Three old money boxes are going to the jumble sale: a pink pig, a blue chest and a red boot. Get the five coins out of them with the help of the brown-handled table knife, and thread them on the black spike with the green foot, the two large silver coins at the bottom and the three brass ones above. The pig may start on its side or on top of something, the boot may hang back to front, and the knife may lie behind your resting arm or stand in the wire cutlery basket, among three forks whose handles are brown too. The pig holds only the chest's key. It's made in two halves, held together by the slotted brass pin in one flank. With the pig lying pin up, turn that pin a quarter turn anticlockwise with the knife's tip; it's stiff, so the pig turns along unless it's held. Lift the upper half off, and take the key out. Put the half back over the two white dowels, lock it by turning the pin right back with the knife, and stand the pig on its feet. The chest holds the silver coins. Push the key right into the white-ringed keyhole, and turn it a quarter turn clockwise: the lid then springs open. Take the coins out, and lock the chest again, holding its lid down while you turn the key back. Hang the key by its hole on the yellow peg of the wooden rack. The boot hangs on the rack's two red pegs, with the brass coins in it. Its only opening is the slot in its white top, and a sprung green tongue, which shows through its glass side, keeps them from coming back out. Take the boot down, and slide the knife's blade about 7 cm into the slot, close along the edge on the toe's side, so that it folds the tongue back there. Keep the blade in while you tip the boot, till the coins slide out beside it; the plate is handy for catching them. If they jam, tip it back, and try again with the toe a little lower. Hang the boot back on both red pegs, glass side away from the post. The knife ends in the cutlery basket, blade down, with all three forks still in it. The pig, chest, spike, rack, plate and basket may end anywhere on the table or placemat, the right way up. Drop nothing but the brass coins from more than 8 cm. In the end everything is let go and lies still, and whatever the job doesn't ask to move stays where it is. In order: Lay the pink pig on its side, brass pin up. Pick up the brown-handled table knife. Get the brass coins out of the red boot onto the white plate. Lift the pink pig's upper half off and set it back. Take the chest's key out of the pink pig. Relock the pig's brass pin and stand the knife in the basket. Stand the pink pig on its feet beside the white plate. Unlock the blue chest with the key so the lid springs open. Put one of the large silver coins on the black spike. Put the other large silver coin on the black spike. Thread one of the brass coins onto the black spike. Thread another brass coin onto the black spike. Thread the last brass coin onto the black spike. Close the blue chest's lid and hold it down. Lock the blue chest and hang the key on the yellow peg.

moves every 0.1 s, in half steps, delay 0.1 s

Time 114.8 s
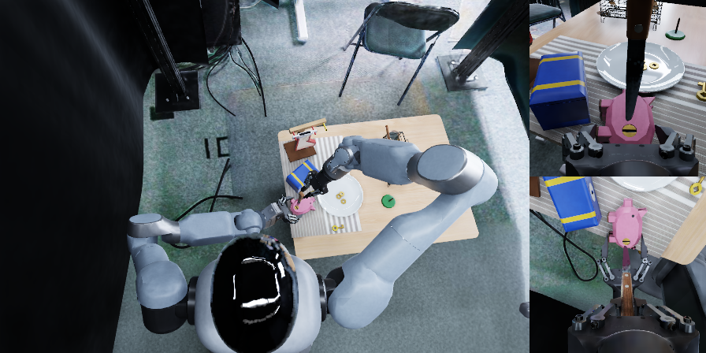C572 R532791324458588477548500412018e595652299 L537840328568564537548499412080e402762284

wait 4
R502506499498500501490
R503512501
R502514499
R500510500498500501490
R498510501
R498510501
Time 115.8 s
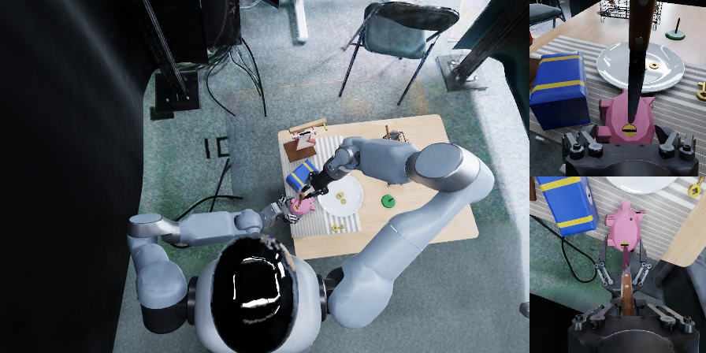C572 R533794324458587476548499412018e595654300 L537840328568564537548499412080e402762284

R498506501e509512501
Re508508499
hold
hold
hold
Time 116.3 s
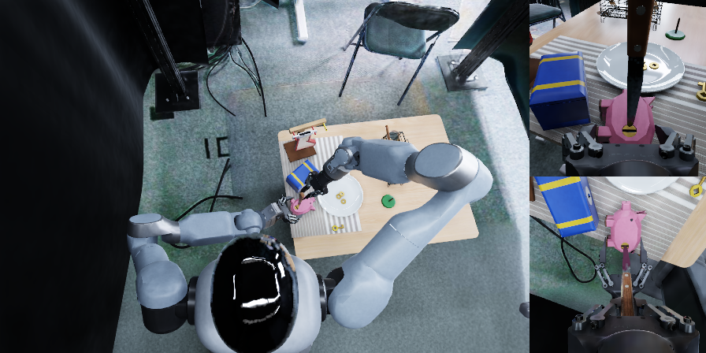C572 R533795324457587476548499412018e595655301 L537840328568564537548499412080e402762284

R497502499
R497504499
R497506499
R499508498
R500508500
R500508500
R498504501
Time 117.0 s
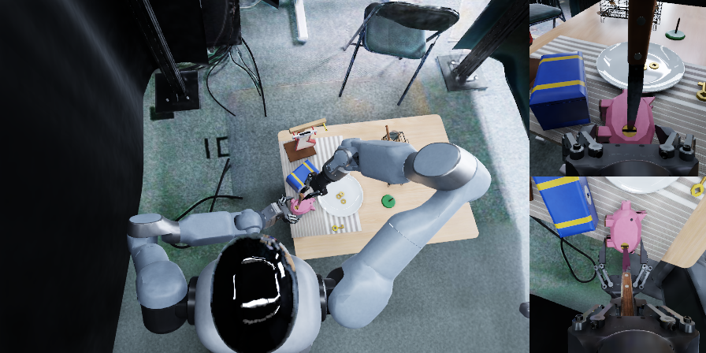C572 R533797324457587476548499412018e595656302 L537840328568564537548499412080e402762284

R500502500
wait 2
R501504502500502500490
R503508503498506501490
R503506501498522501490
R503502501500536500490
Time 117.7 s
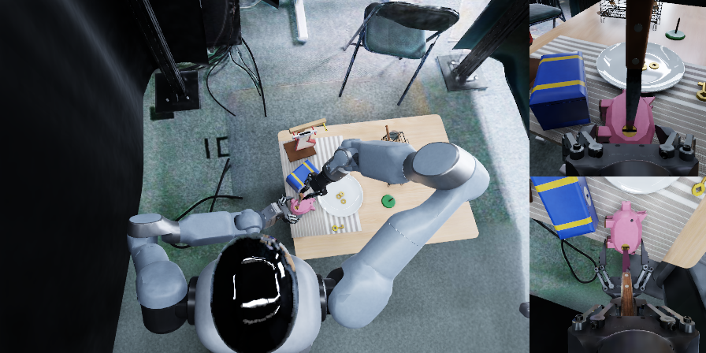C572 R533798325455587478541499409018e597657301 L537840328568564537548499412080e402762284

R502500495500538500490
R502500495500538500490
R500498496500540500490
R500498496500540500490
R500498496500538500490
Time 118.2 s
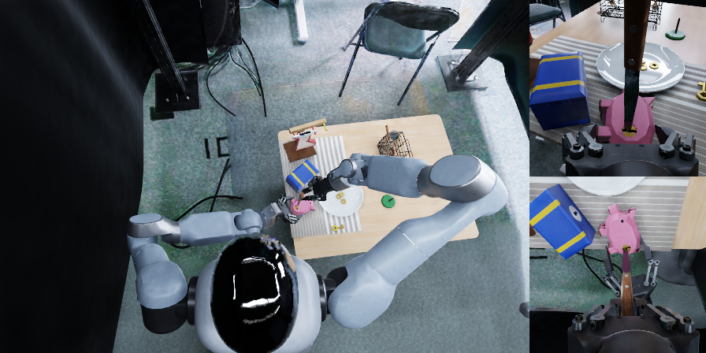C572 R533798325451587494510499401018e604657294 L537840328568564537548499412080e402762284

R498498496500538500490
R498498496500538500490e537514463
R498498496501538502490e537516463
R497498497501540502490
R497498497500540500490
